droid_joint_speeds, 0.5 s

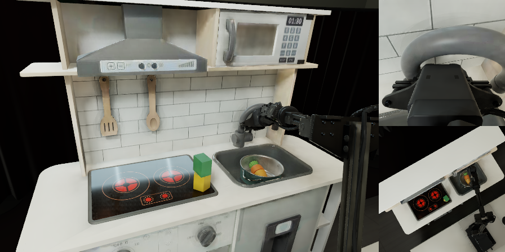R joints -24 18 -3 21 21 -24, 462 -185 63, 80 -22 -56, -26 -96 0, 19. Camera -99 290 356, 84 -39 -39, -41 -91 3

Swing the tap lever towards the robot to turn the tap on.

[0.00, 0.00, 0.00, 0.00, -0.02, -0.01, 0.87]
